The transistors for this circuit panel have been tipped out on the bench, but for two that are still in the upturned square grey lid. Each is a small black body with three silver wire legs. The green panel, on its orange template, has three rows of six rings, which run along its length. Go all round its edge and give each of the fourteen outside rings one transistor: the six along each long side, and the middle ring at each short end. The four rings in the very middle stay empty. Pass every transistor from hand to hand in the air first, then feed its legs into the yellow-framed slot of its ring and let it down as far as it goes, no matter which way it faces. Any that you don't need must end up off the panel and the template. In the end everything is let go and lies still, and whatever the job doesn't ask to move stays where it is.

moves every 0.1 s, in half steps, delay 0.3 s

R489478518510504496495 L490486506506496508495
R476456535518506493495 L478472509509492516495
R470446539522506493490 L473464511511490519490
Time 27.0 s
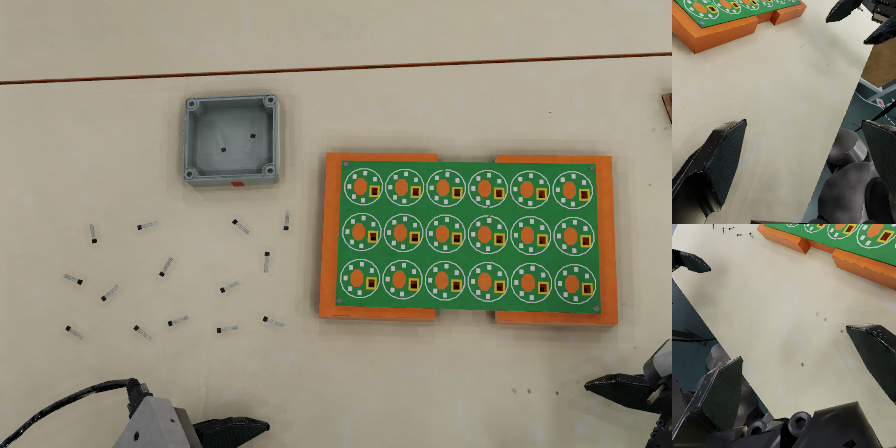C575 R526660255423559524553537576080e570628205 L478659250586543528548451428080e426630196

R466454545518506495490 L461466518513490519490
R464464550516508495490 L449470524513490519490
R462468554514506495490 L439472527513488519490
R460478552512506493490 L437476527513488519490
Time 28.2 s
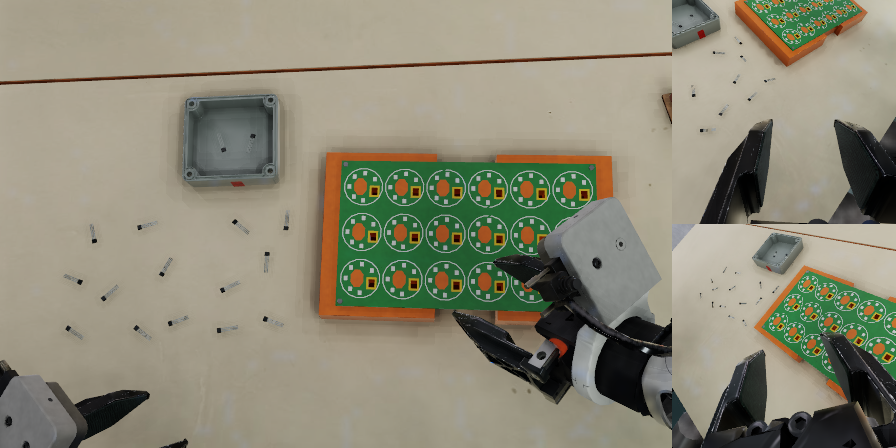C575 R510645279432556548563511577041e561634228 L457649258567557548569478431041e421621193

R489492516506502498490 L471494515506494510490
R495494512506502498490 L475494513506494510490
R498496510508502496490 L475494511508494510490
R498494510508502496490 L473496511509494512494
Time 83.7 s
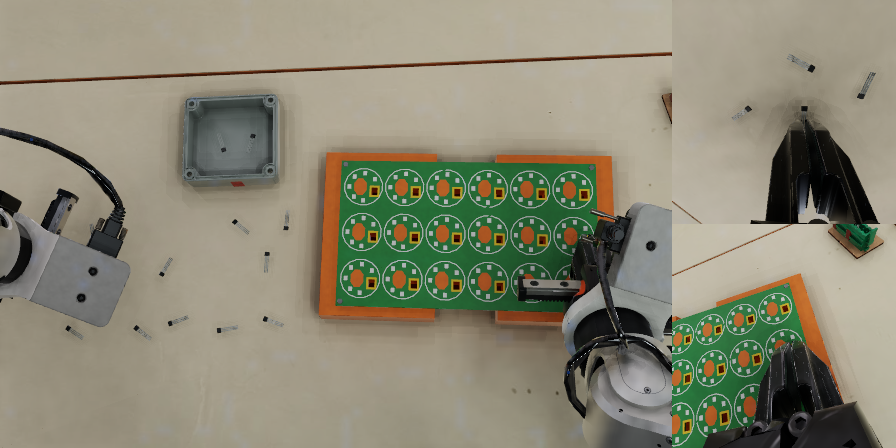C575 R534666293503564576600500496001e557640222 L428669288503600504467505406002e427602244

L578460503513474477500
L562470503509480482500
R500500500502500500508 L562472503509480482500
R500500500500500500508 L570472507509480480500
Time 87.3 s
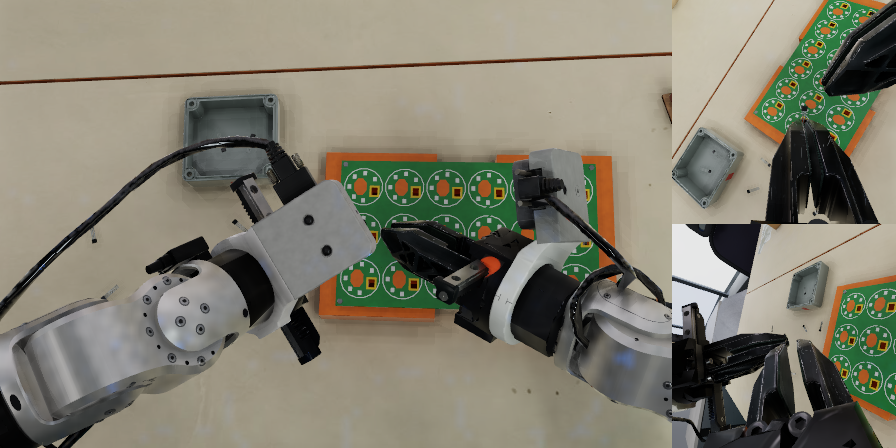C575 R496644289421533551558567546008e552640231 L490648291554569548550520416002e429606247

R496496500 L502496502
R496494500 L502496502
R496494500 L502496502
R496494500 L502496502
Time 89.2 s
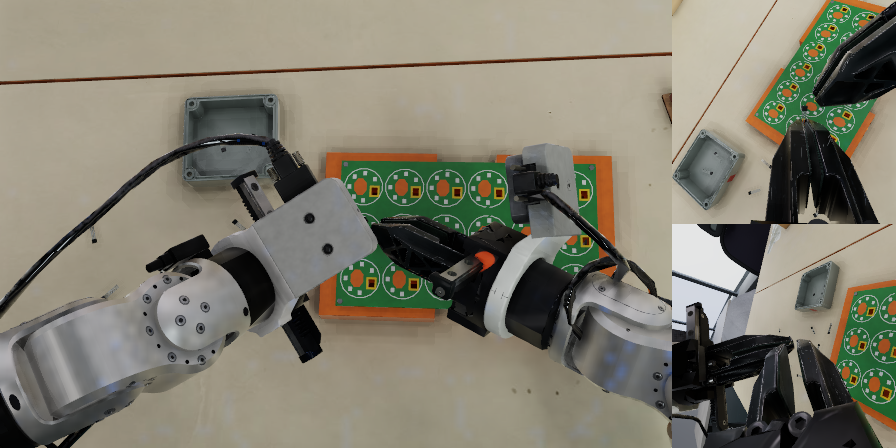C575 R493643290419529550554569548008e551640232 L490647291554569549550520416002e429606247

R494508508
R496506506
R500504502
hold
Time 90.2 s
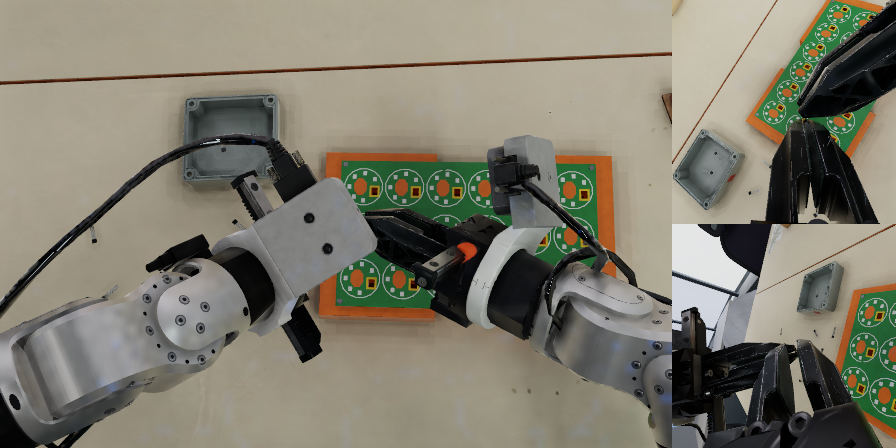C575 R492644291419530550555569548008e549640233 L490647291554569549550520416002e429606247

hold
hold
hold
hold
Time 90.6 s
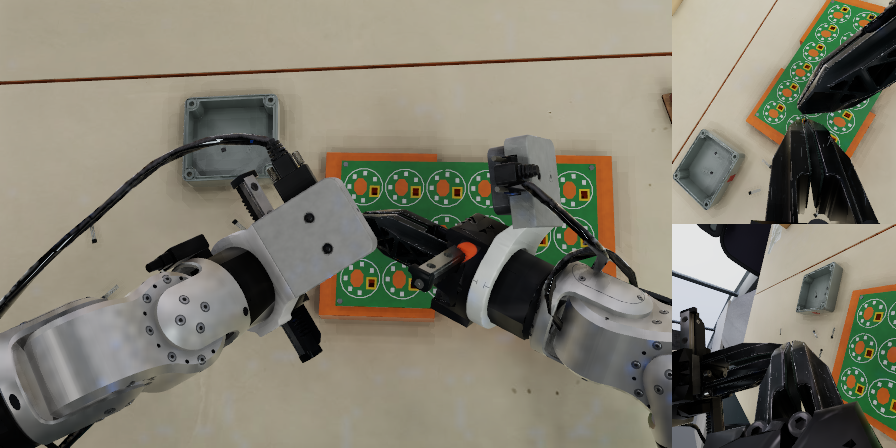C575 R492644292419530550555569548001e549640233 L490647291554569549550520416002e429606247

hold
hold
hold
L500500500500500500514
L500500500500500500513
L500500500500500500508
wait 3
R514500499499508488500 L492496496494486500500
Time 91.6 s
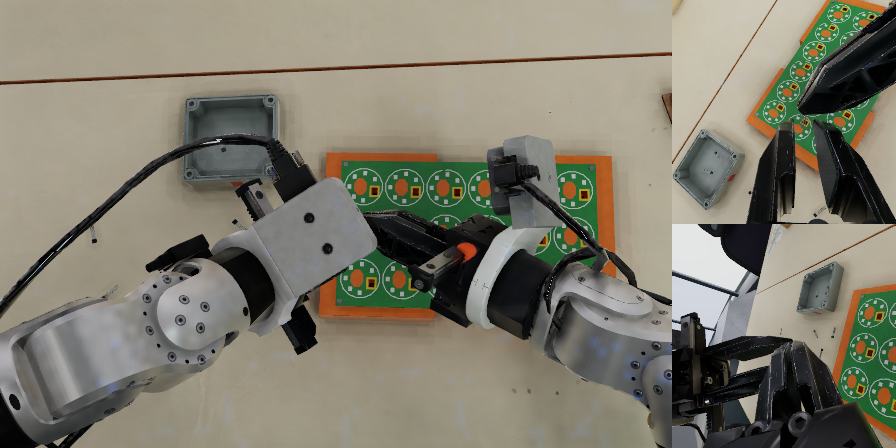C575 R491644291419529550555569548001e549640233 L490647291554569549550520416014e429606247

R526498497495514474500 L484492491488472499500
R540494496495518468500 L477496485482462499500
R552496500498520466500 L473502487480460499500
R564500509500522466500 L468512489482460497500
R569504513500522466500 L464518490484460497500
R575510519500524466500 L462524494486458495500
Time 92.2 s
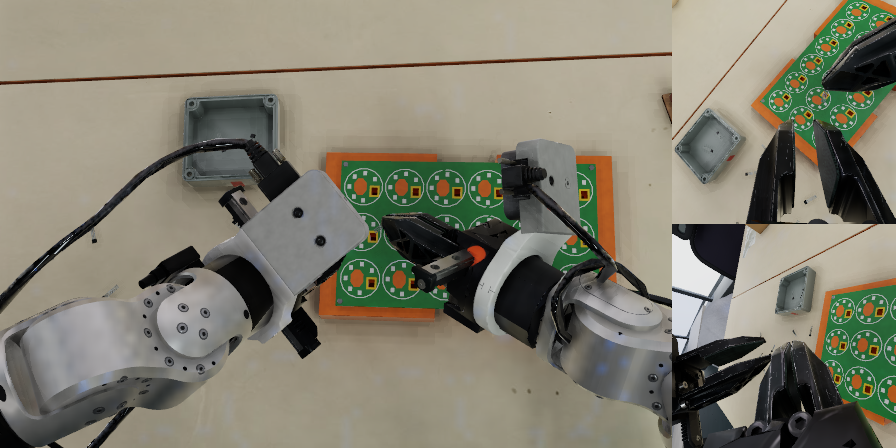C575 R498646292432545557571559538001e550639233 L486646290544572554566515426014e429605247

R577512521500524466500 L464528496488458495500
R553508516501516478500 L476520497492470498500e496524492
R553510516505516480500 L476524499494472498500e498536490
R565516521509520476500 L472530501494468496500
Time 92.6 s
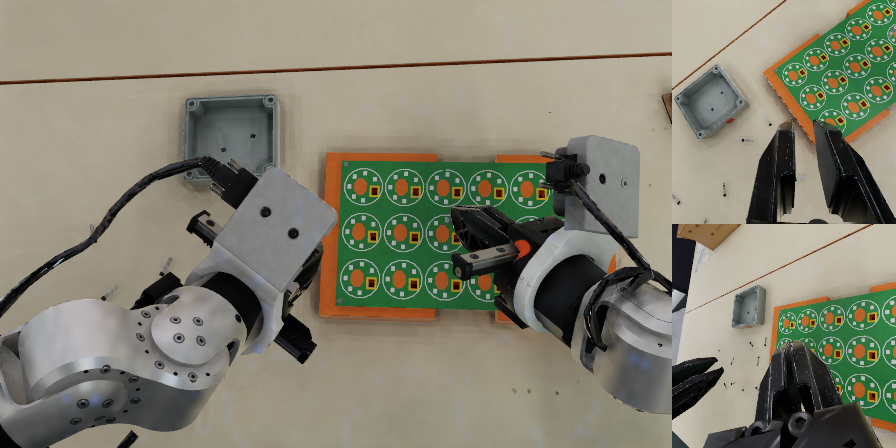C575 R511649294452559565587542526001e554637233 L480649289531576558583508444014e428608246

R557514521507518480500 L476522503496474498500
R555512522509520478500 L478524505498470496500e503538488
R557518523511522476500 L478532503498466496500
R549516516509518478500 L480526503500472498500
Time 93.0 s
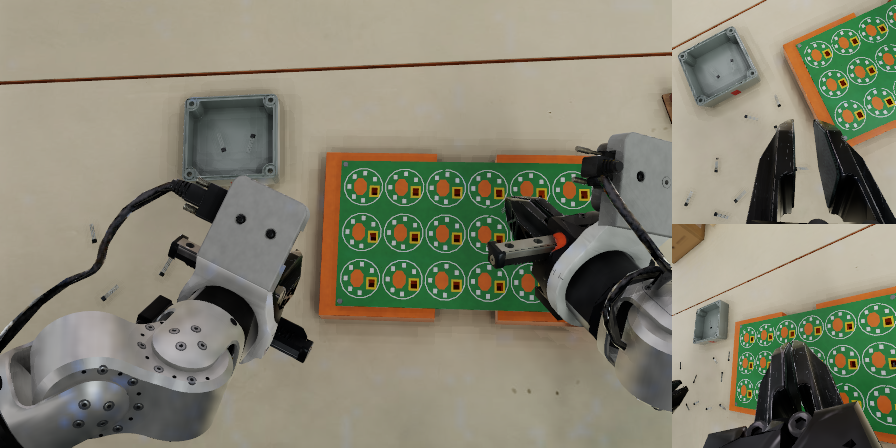C575 R520652297466562570593530519001e556637232 L476654289522578559591506459014e428614244

R541514516509516478500 L480524507502472498500
R537514516507518476500 L482530505502472498500
R537516514505520476500 L484534501500472496500
R530516511503516480500 L486530501502476498500e513542485
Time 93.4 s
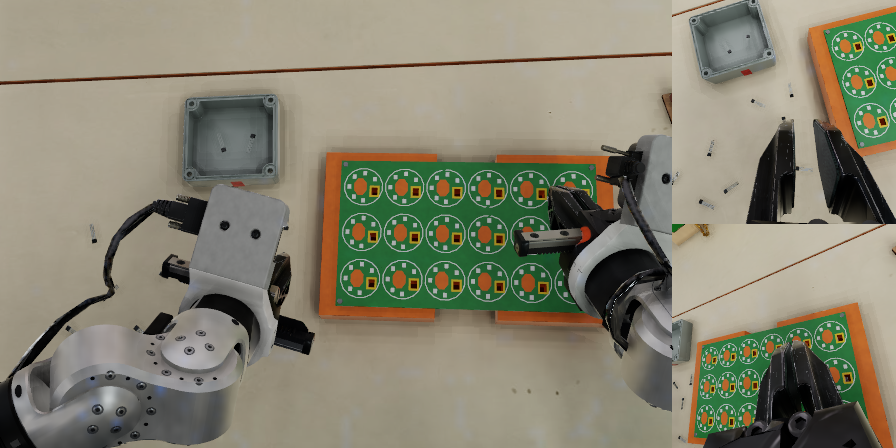C575 R527655300479563575597520511001e556637231 L474659289514578561596503474014e429619243

R524514507501514484500 L490528500502482500500e513540485
R520512507499512486500 L492520504504484500500
R514508507501510488500 L490510504504488502500
R512506507500506492500 L494514500502492500500
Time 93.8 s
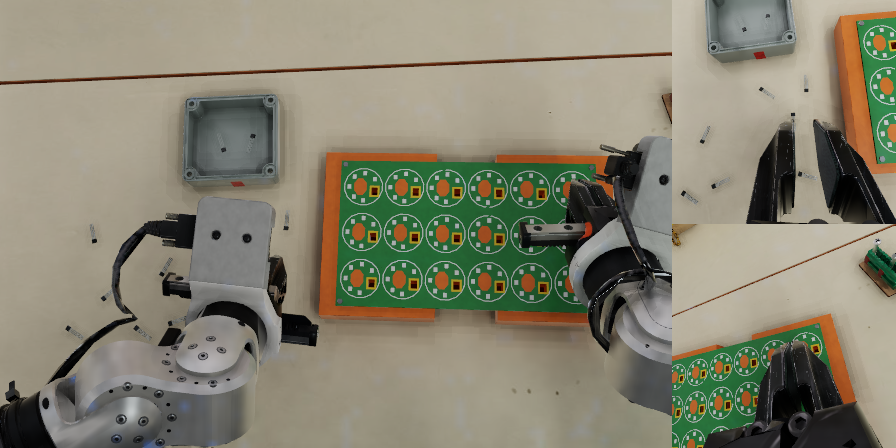C575 R531658301493563577600509502001e555638231 L472665289506578563599500489014e430624241

R510504506500504494500 L496516498
R510506504500504494500 L498520496
R508504506502504494500 L500520494498500500500e507520488
R506500506 L500516494e506518490
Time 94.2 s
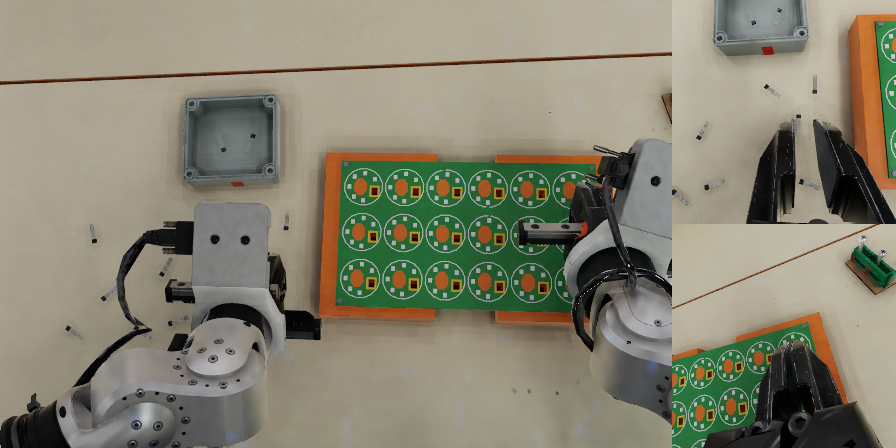C575 R533661302500565576600503498001e554638231 L470667290501576565600501497014e432629239

R506498504 L498506496
R506496502
R506496502 L500504494
R504496502 L500504494
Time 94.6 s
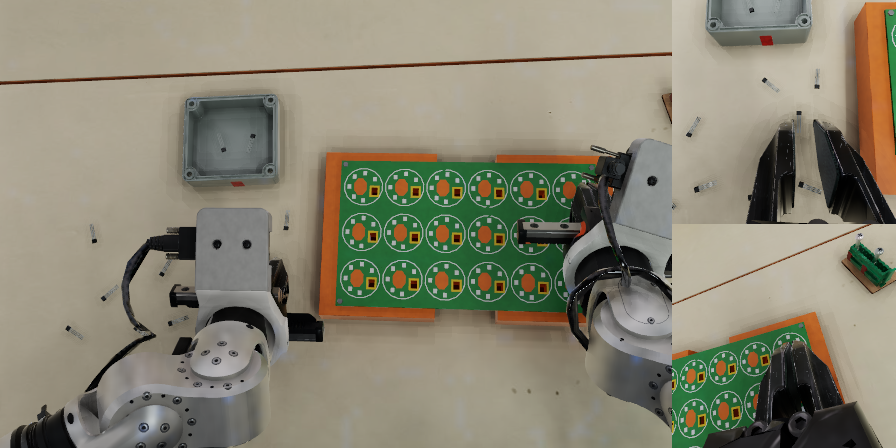C575 R534662302502565576600501497001e554639231 L471669290502577564600500498014e433631238

R504496502 L500504494
R506496502 L500504494
R506496502 L500504494
R504496502 L500504494
R504496502 L502504494
R504496502 L502502496
R504496502 L500502496
R504496502 L502502496
R504496502 L502502496
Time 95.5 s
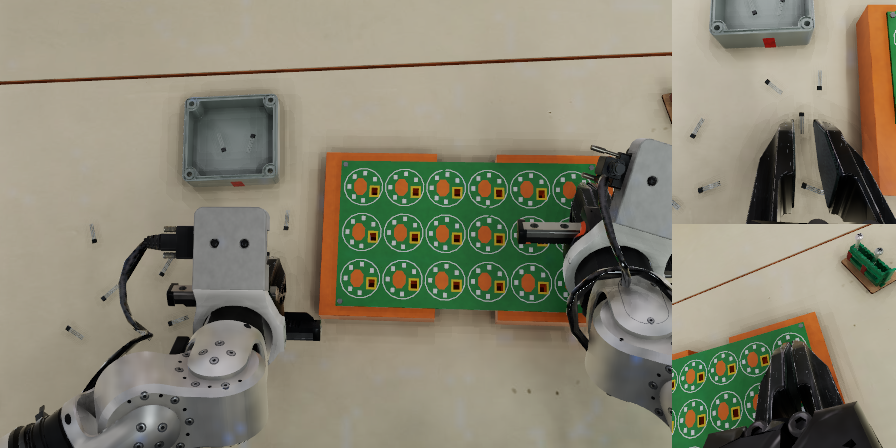C575 R534662302502565576600501497001e554639231 L470669290502577564600500497014e433631238

R504496502 L500504498
R502498502 L502504498
L502502498
L500504498
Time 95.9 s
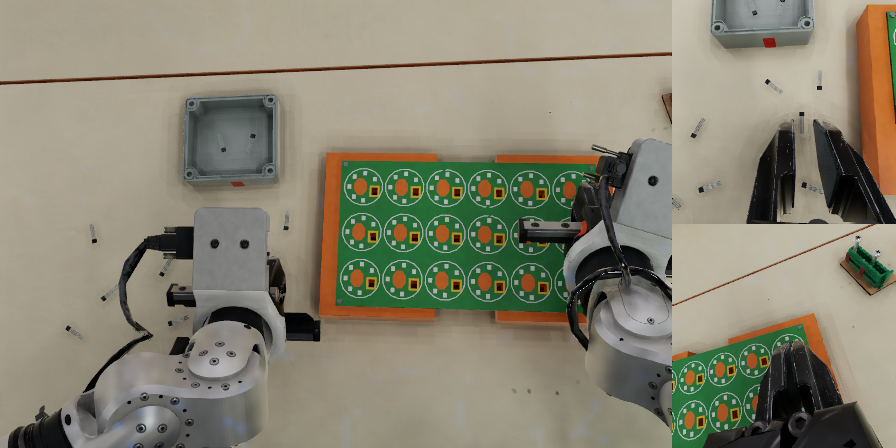C575 R534662302503564577600501496001e554639231 L470669290502577564600500497014e433631237

L502504496
L502502498
R502502502 L500508496
R502506502 L502514494
R504508502 L502518494500498500500
R504508500 L502516496
R504510498 L502514498
R502512498 L502514500
R502508498 L502510500
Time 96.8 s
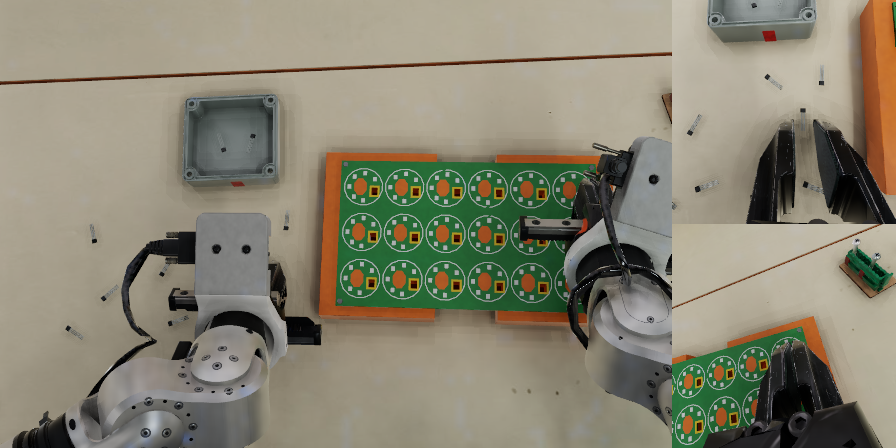C575 R534662303503563577600501496001e554639231 L471671289501576564600500498014e433632237

R502506498 L502506498
R500504498 L502504498
R500504498 L502504496
L502504496
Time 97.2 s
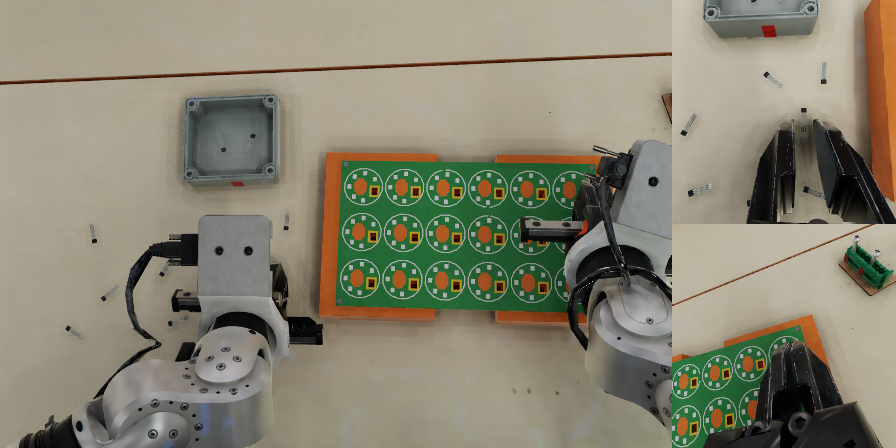C575 R534663303503563577600500496001e554639231 L470672290501576565600500498014e433632237

L502504498
L502504498
L502504498
L502502498
L502504498
L502504496
L502504496
L502502498
R500502500 L502502498
R500504498 L502504498
R500506500 L502504498498500500495
R500504500 L502504498498500500495
R500504502 L502504498498500500495
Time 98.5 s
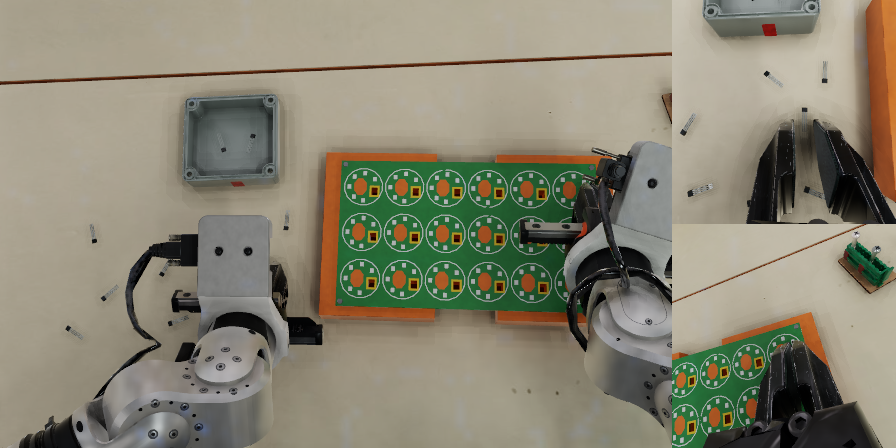C575 R534664302503564577600500496001e554639230 L470672290501576565600500498014e433632237

R500504502 L504502496498502500495
L504502496498502500495
L504502496
L504502498
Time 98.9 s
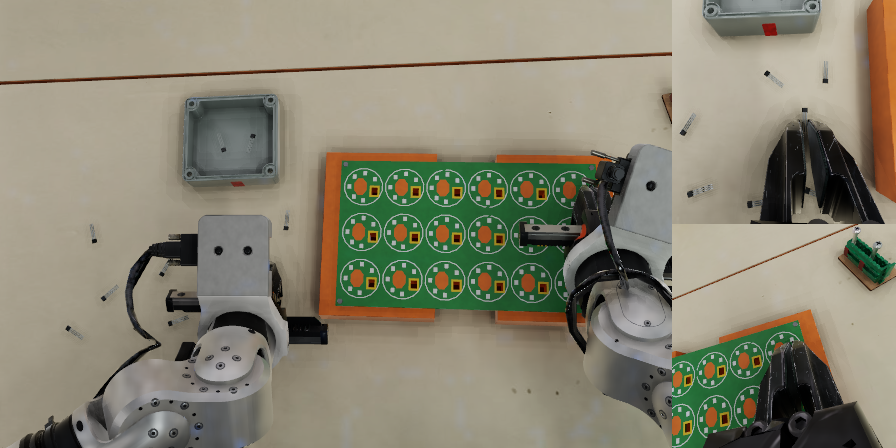C575 R535665302503564577600500496001e554639230 L470672290501576564600500499002e433632237

L504502498
L502502498500500500505
L502502498
L502502498
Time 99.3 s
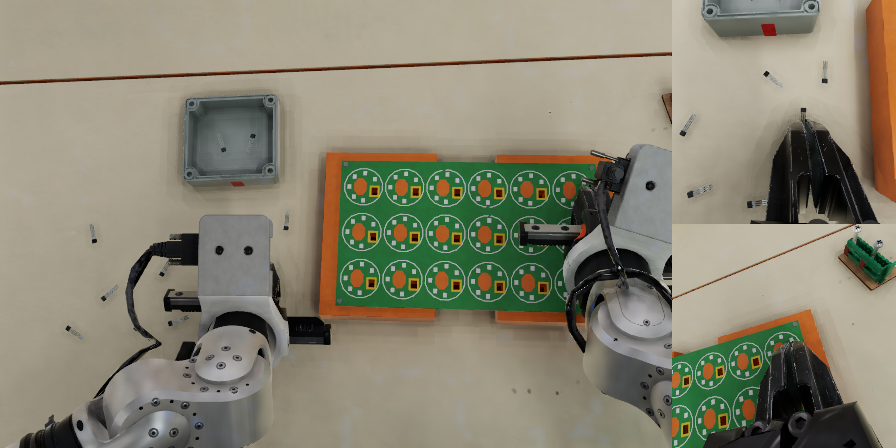C575 R534665303503564577600500496001e554639230 L470672290501576564600501498002e433632237

L502502496
L502502496
L502502498
hold
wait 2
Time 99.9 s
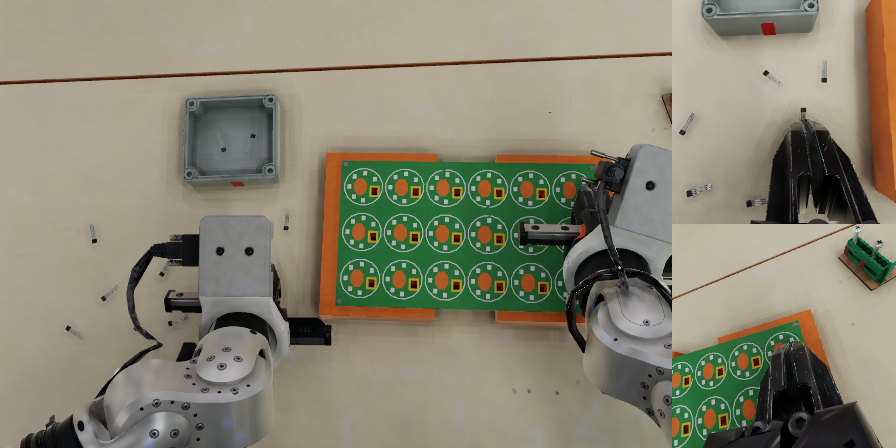C575 R534665303503564577600500496001e554639230 L470672289501577564600501498002e432631237

R500504500 L506478498500514496500
R500508500 L508452498502526492500
R500510500 L514440499505538488500
R500510500 L522442499507542486500
R500508500 L526450499511544486500
R500504500 L528452499515544487500
R500502500500500500508 L528454503519542487500e483484485
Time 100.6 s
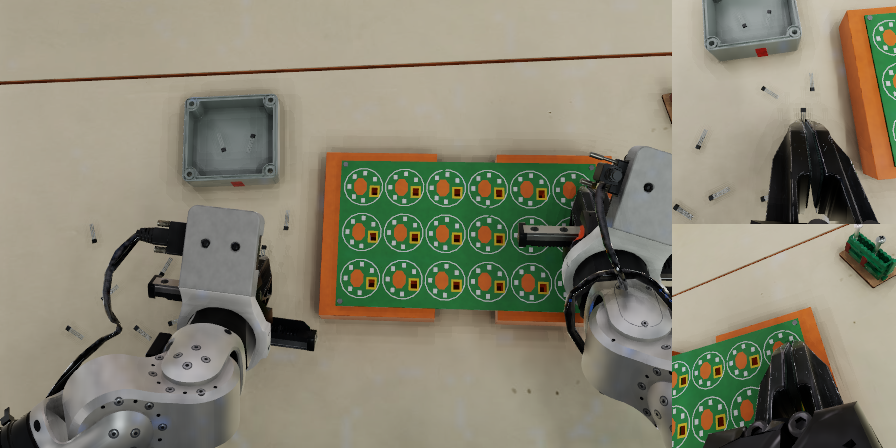C575 R534666303503564577600500496001e554639230 L471665290516574565598497480002e428626236

R500502498498500500508 L526456505521540487500e485490483
R500500498498500500506 L526458505525538487500
R500502498 L524458507529538487500
R492478496502492510500 L528460507531536487500
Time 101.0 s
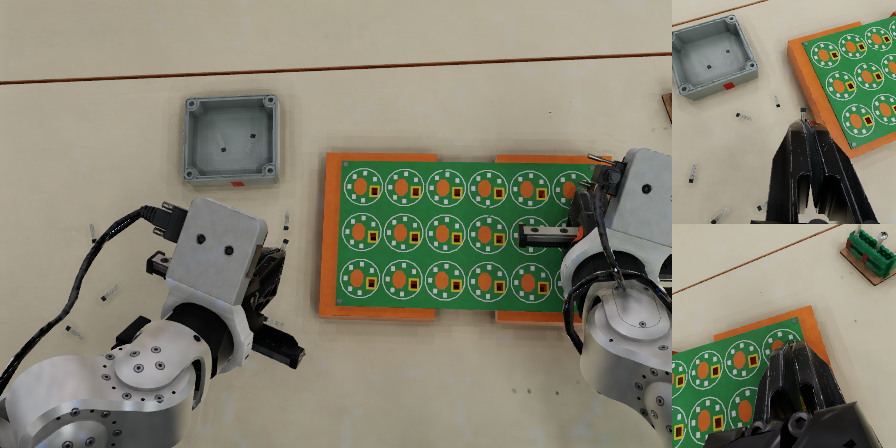C575 R534667303503564577600500496007e554639230 L477658289540567563588490454002e424622234

R484454493505486518500 L526464509533534487500
R469440487503478528500 L526468509535532488500
R459442482499474532500 L522474509537530488500
R447448476494472534500 L524478507537526486500
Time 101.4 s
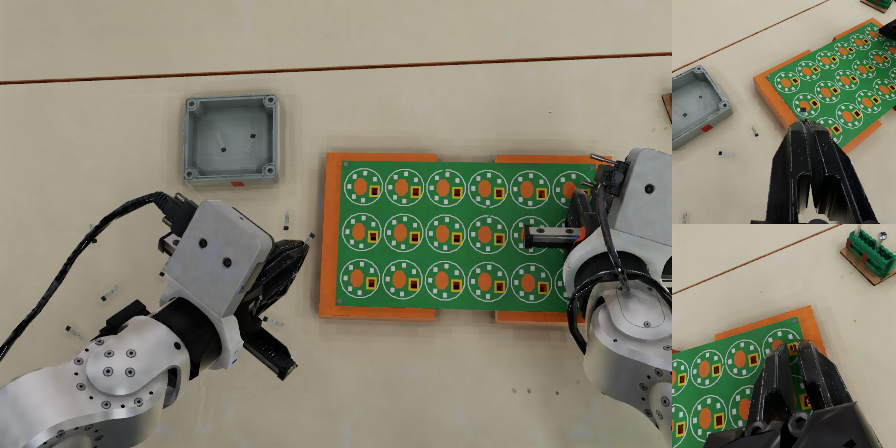C575 R534664302498563577600504499008e555639229 L482652289560552561574492433002e423622232

R437448475492470534500 L524480505539526486500
R429452473490470534500 L520482505541524486500
R427456471491472532500 L516486505541520486500
R449470478493480522500 L508490504528512491500
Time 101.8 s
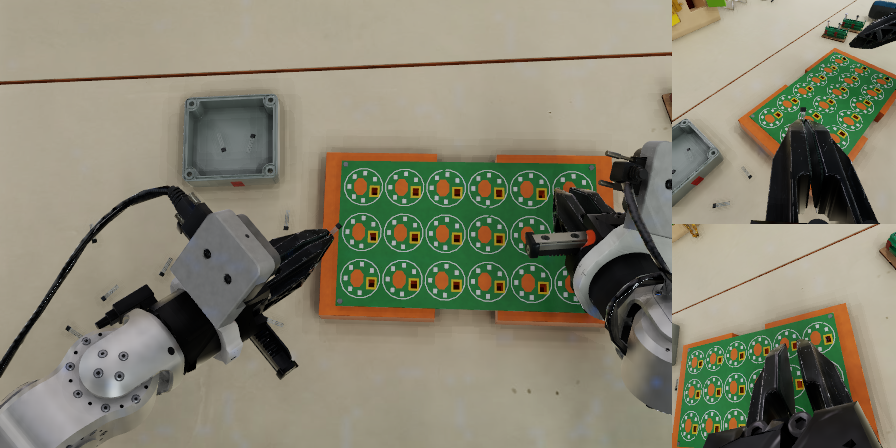C575 R525655298474562574596524514008e557637230 L487649290574533558561501421002e424624230

R445474478497480524500 L504494502524510493500
R437472475499478528500 L504496502524510493500
R451476482501484522500 L504498502516506493500
R453480482503484522500 L500498502512504497500
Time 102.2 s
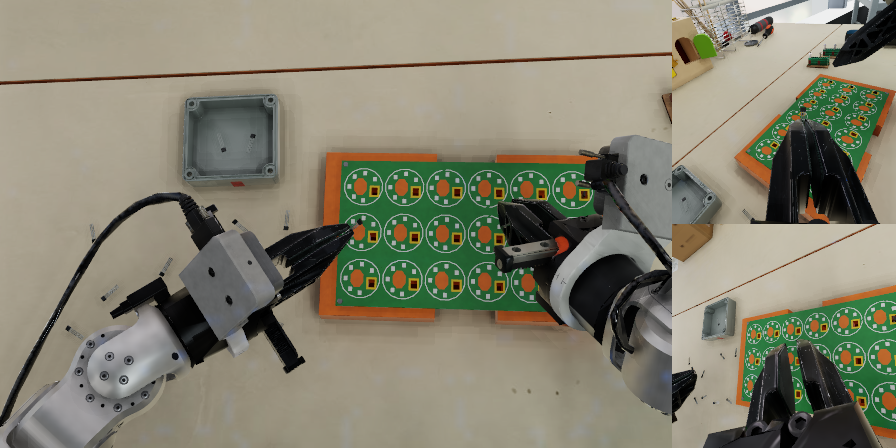C575 R515649294456560566589539524008e556637232 L490647291582517555553513416002e426629229

R451480484503482524500 L498498500510504496500
R455484486503484522500e476514499 L500498500508502496500
R460488490501486522500e478514499
R468494493501486520500
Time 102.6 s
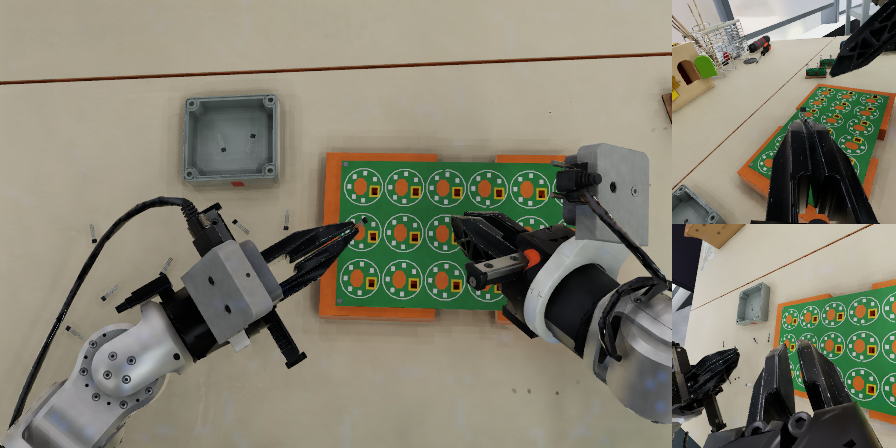C575 R506645291440551561579551534008e553638232 L490647291585509553550519416002e428631229

R474498495501488516500
R476498495501490514500
R482498495502492510500
R484500497502492510500
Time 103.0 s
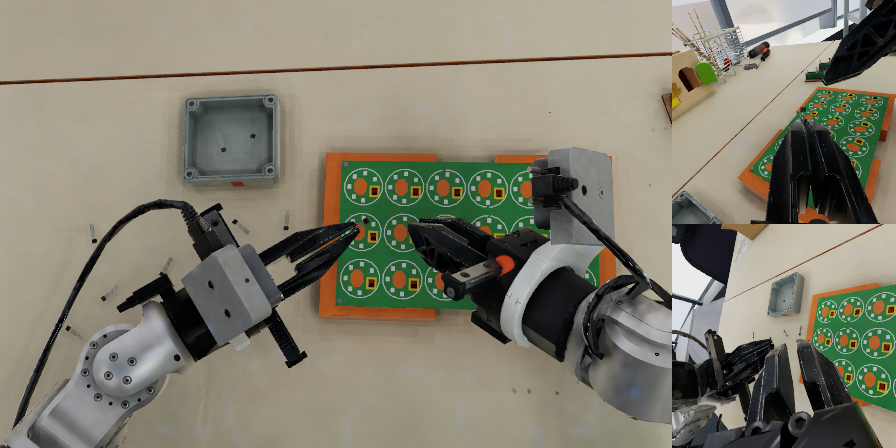C575 R500644290430543557569560541008e550640232 L491647291585508552550520416002e428632229

R482500497501490514500
R482502499501490516500
R486502499499492512500
R488502499500494510500
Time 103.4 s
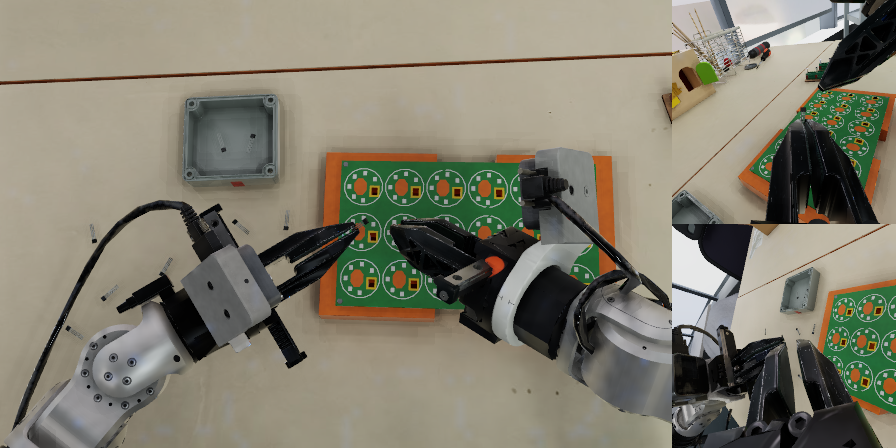C575 R497643290424537554563564545008e550640232 L490647291585508553550520416002e428632229

R488500499502494510500
R490498500502496508500
R494500500
R496500498
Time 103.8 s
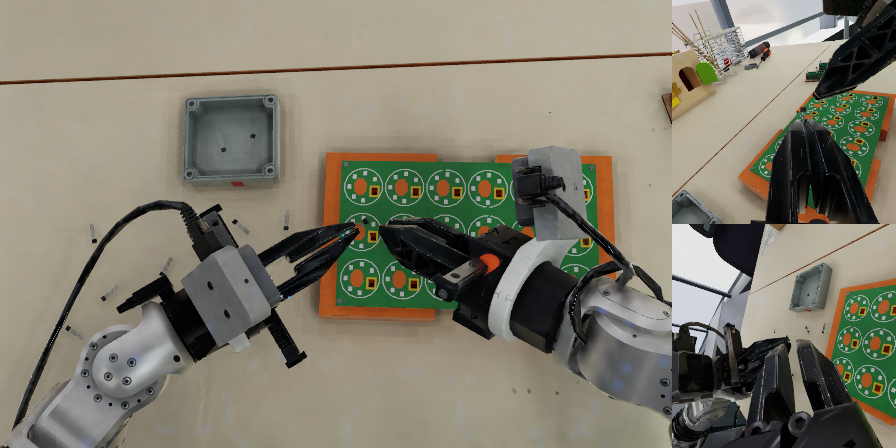C575 R495643290420531551557567547008e550641231 L490647291585508553550520416002e428632229

hold
R496498498
R498498498
R498498498
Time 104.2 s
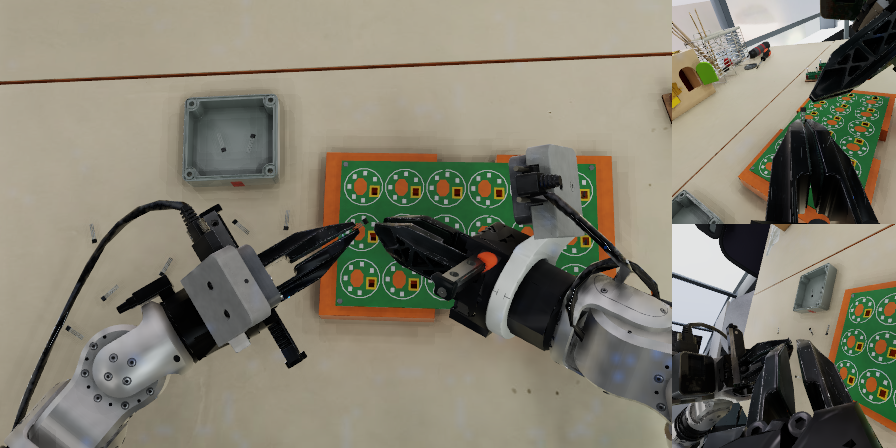C575 R495644290420530551556568548008e549641231 L490647291585508553550520416002e428632229

R496498496
R496498496
R496498496
R496498498
R496498498
R496498498
R492498500
R486500501
R484500505500498502500
R488500505
R488500505
R488500505
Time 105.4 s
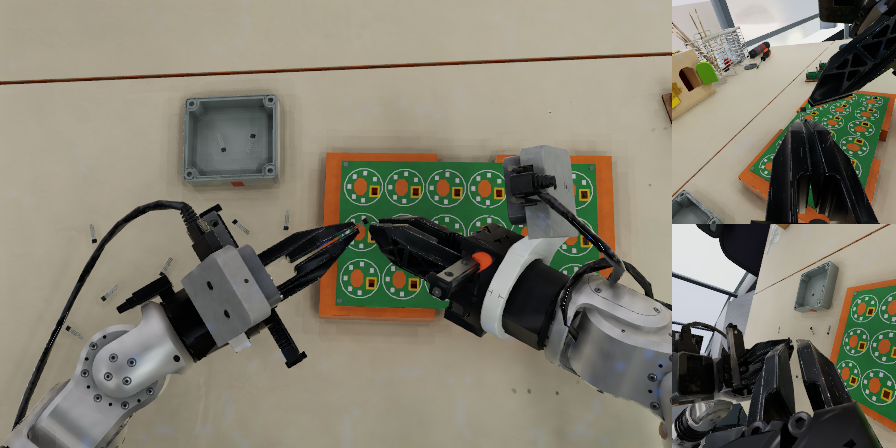C575 R494644290419530551555568548008e549641232 L490647291585508553550520416002e428632229

R492500504
hold
hold
hold
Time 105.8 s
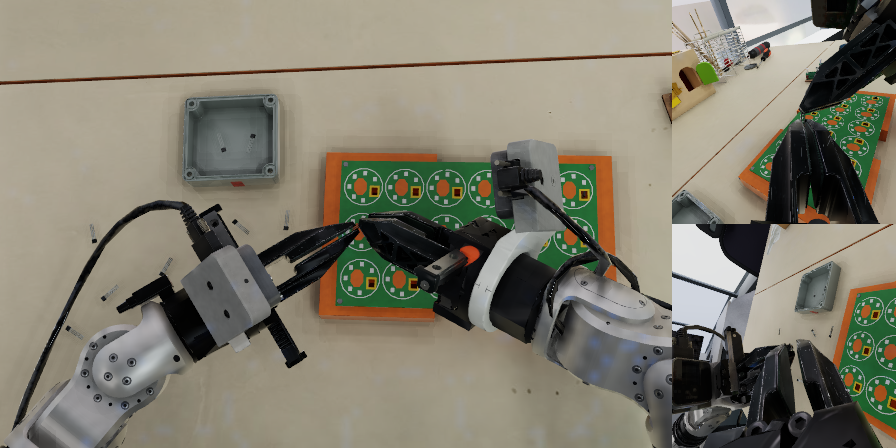C575 R492645291419530551555569547008e548641233 L490647291585508553550520416002e428632229

R498496500
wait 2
R500496500
R500494500
R500496500
R500500498
hold
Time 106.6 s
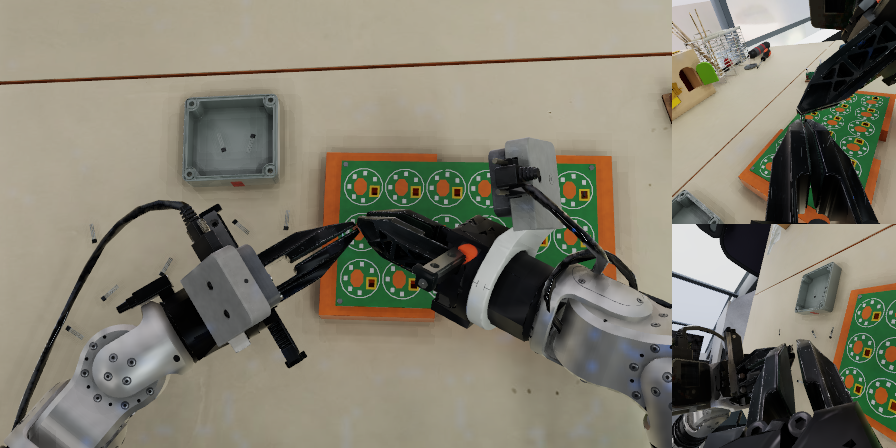C575 R492645292419529551555568548008e548641233 L490647291585508553550520416002e428632229

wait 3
R500500500498500500495
R500500500498500500495
hold
hold
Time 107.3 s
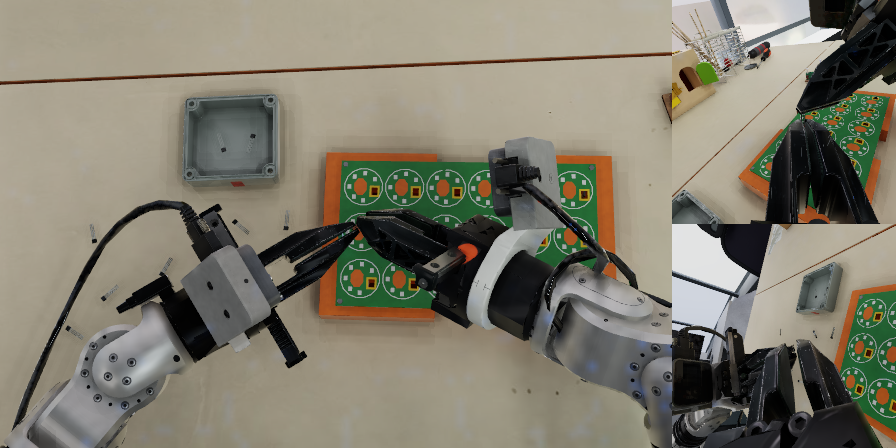C575 R492644291419529551555569548004e548641233 L490647291585508553550520416002e428632229

hold
hold
hold
hold
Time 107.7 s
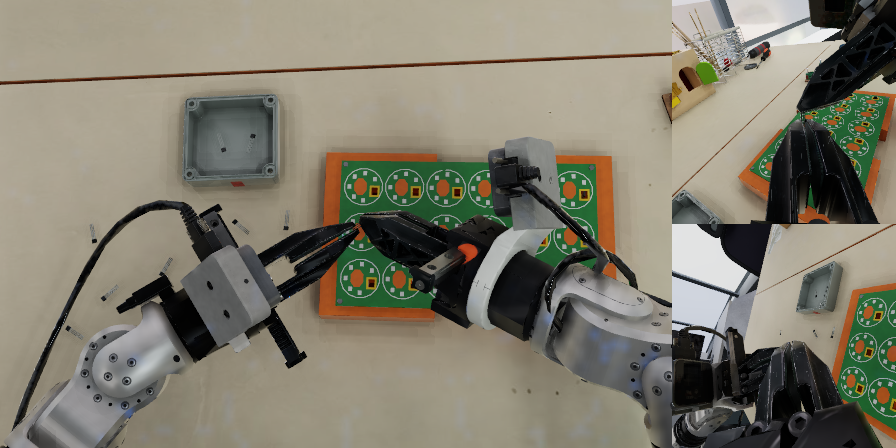C575 R492644291419529550555569548001e548641233 L490647291585508553550520416002e428632229

hold
hold
L500500500500500500514
L500500500500500500513
L500500500500500500508
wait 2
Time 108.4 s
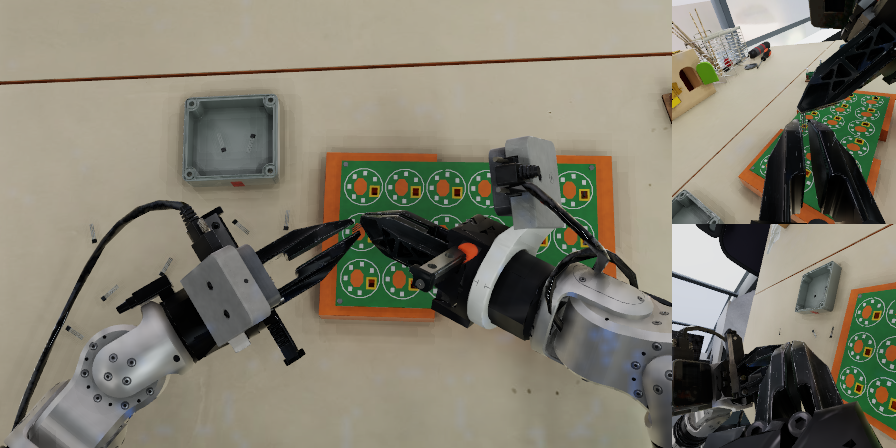C575 R492645291419530550555569547001e548641233 L490647291585508553550520416013e428632229

hold
R510498496499506488500 L490502494493502514500
R522498495497514476500 L480502489487504527500
R534496498497518468500 L473504483480504535500
R542500502496520466500 L475506479478504535500
R552508508496522464500 L471512477478506537500
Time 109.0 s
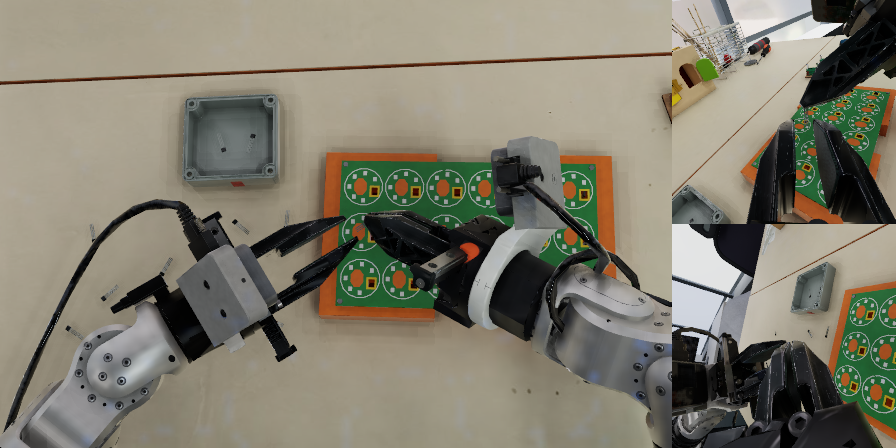C575 R494645292423536553561565544001e548641233 L488647291584516552548522415013e426629229

R559512513498524464500 L467514477478506537500
R563518519500524464500 L463520478478506537500
R565520521500524466500 L461524476478506537500
R567524525504526466500 L459530476478506537500
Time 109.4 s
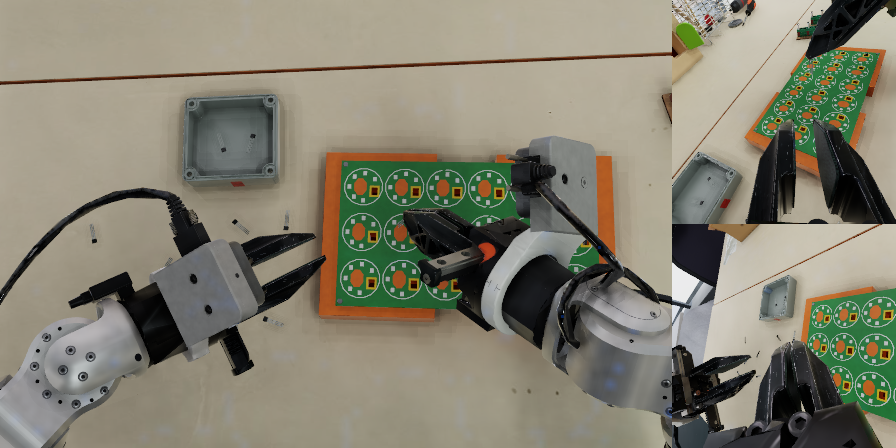C575 R502646293441552561579551533001e548640234 L482648287579541546541521411013e421619229

R569528527506528466500 L455536476476506537500
R569532527510530466500 L457538478476506537500
R565534525510530466500 L455540480476506539500
R557534525510530464500 L457546482476506541500
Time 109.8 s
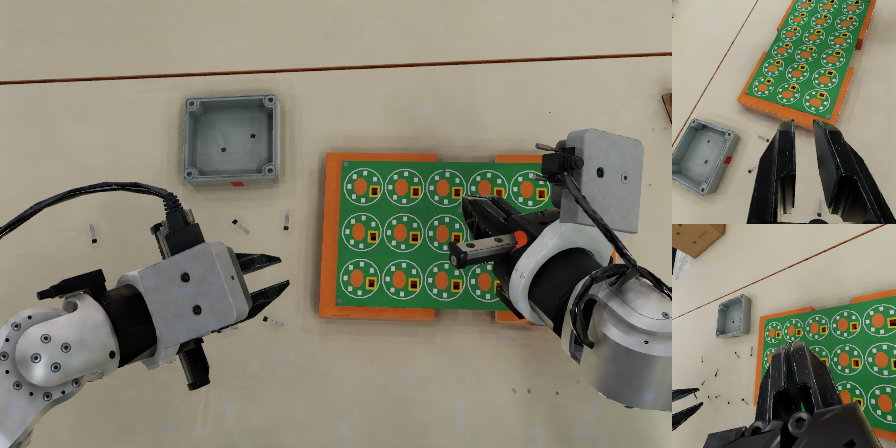C575 R513650297461561569592534521001e550639234 L475652283570562536532518407013e419612230

R549532522510528464500 L457548484476506543500
R537530516503524468500 L460550488478506541500
R528526509499520474500 L462546490480504537500
R518520505497514482500 L468538493485502529500
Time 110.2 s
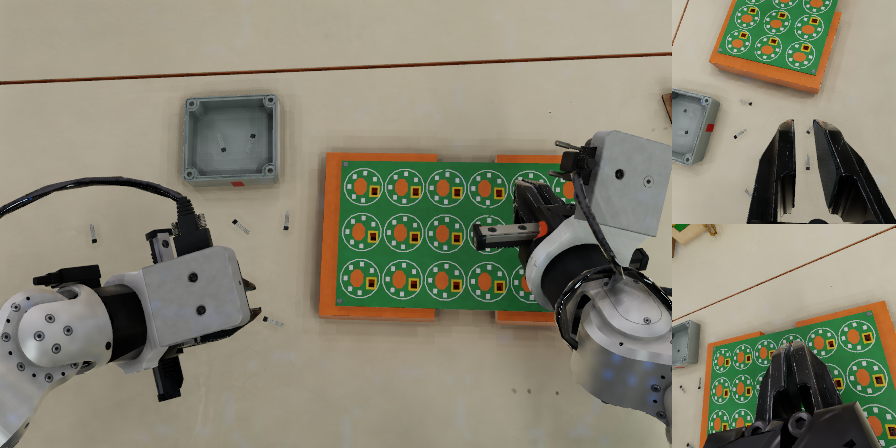C575 R522656302485562577599515507001e549640233 L470658279556580522523511403013e420610233

R514514505499510488500 L476532497487500523500
R510514504500506492500 L482526499489500520500
R508512504500506494500 L484524503491500520500
R506508502500504494500 L484516503493500514500
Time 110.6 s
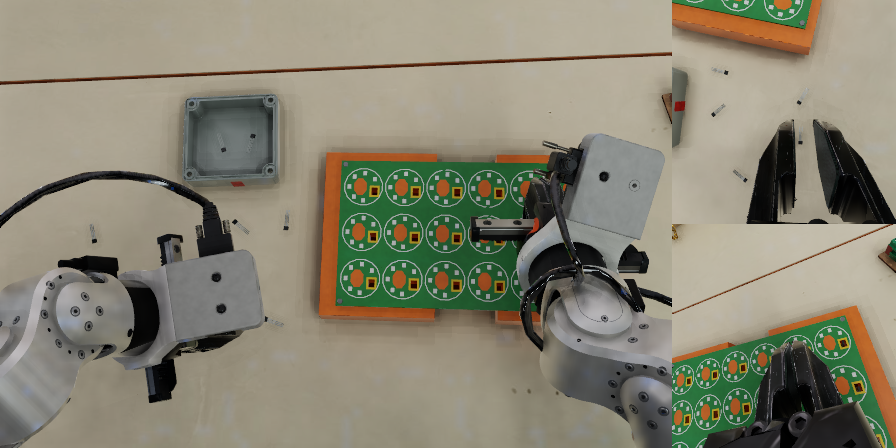C575 R525660303498564577600504499001e548641233 L466664277542590511518504402013e423610238

R506506500 L486516503498500510500
R506502500 L488514503500498506500
R506502500 L492516506
R506500500 L492514506500500504500
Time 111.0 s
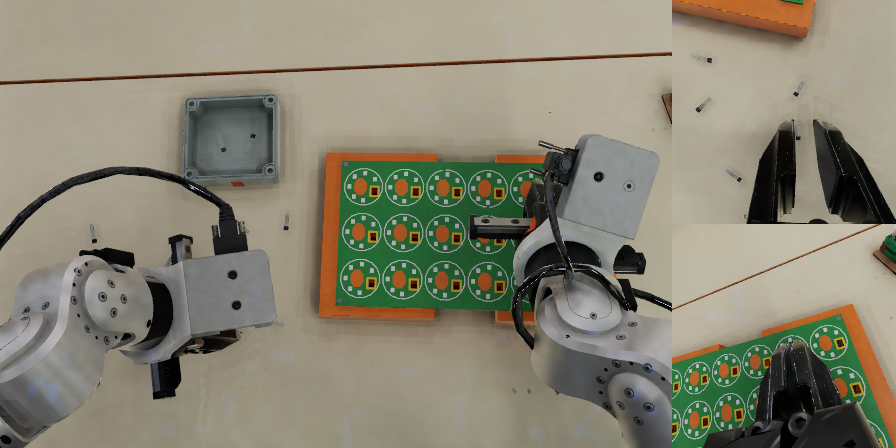C575 R525661303501564577600502497001e547641233 L465667277536593507516501401013e424611240

R506500500 L494510506
R506500500 L494504506
R506500500 L496500506
R504500500 L494500506
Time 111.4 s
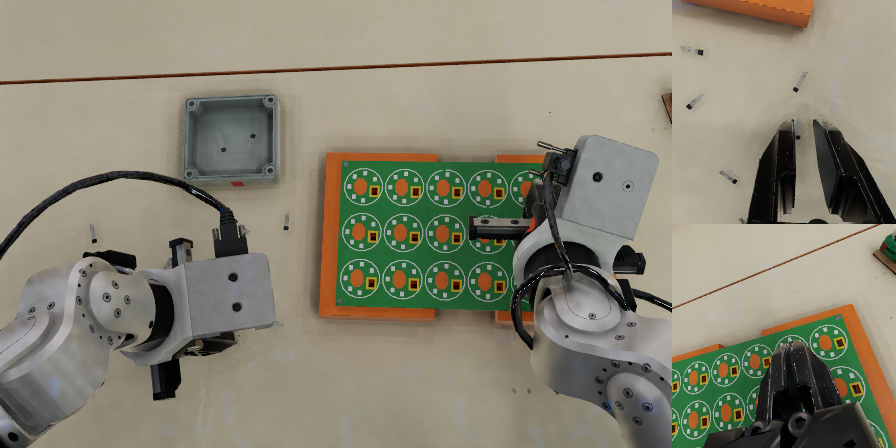C575 R525662303501564577600502497001e547641233 L465669277535594506516500401013e425612240

R504500500 L494500506
L494500506
L494500506
L494500506
L496500506
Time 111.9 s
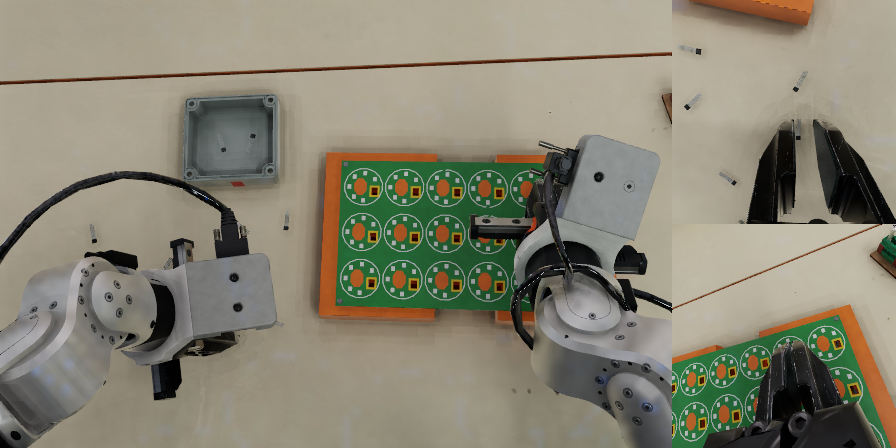C575 R526662303502564577600501496001e547641233 L465669277535594506516500401013e425612241

L498500504
hold
hold
hold
R502504500 L500506500500504502500
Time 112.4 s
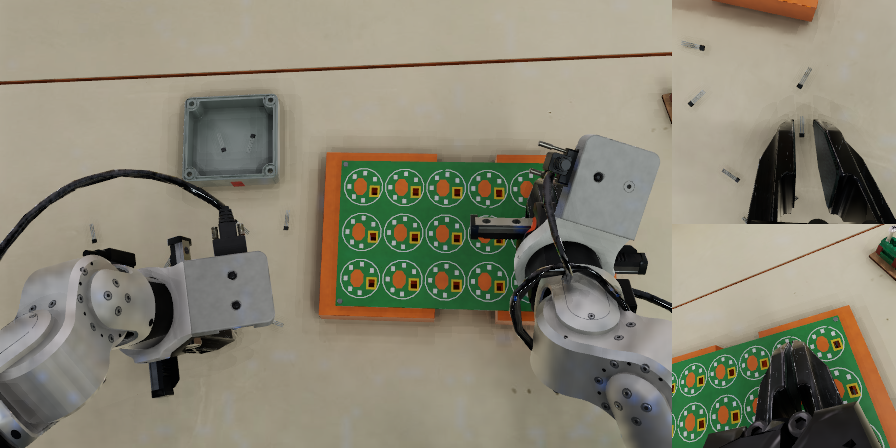C575 R526662303502564577600501496001e547641233 L464669277534594506516501401013e425612241

R502508502 L500510500500508502500
R502510502 L500514500500510500500
R502512500 L500514500500506500500
R502512498 L502514498
R502508500 L500510496
R502504500 L500506498
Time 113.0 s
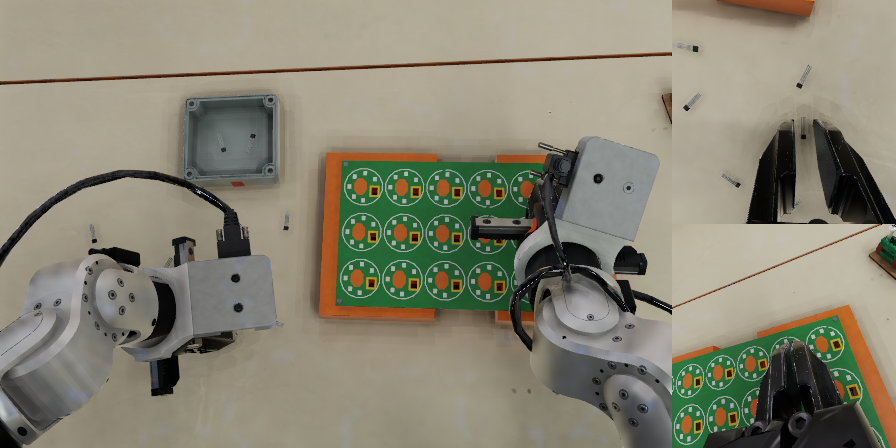C575 R526662303503564577600501496001e547641233 L464671278533594505513501401013e425613241

hold
hold
hold
hold
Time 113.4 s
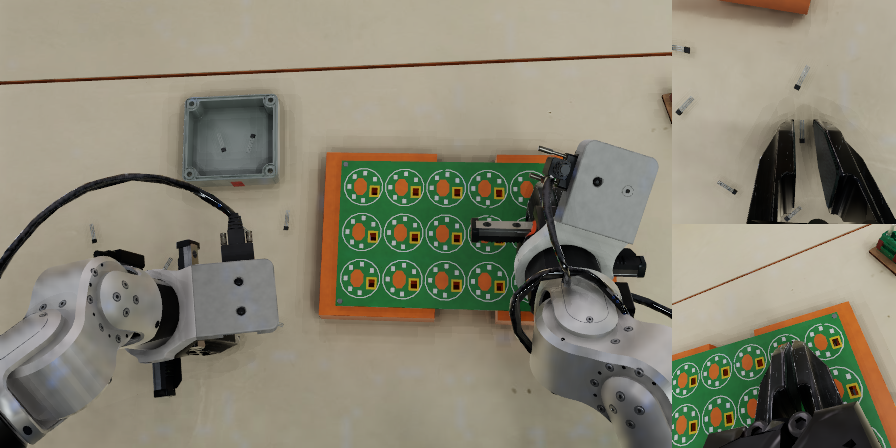C575 R526664303503564577600500496001e547641232 L464672277534594505512501401013e426613241

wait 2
R500504500 L500500500500500500495
R500506500 L500500500500500500495
R500506500 L500500500500500500495
R500506500 L500500500500500500495
R500506500
R500506500
hold
